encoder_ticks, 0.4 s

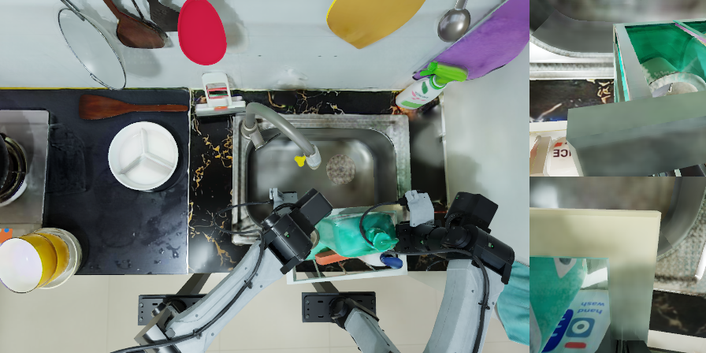R joints -31 87 73 -77 -8 -37, 226 -341 151, 5 13 -99, 10 -99 -12, 2. L joints -49 111 100 -79 13 -53, 214 -74 152, -16 -16 -97, 7 -99 15, 3. Camera 301 0 873, 8 -2 -100, -1 -100 2
1693,3040,2876,1169,1962,1627,2,1489,3307,3187,1155,2196,1449,3

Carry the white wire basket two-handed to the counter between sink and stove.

1836,2923,2780,1163,1973,1829,0,1590,3212,3056,1159,2228,1610,0
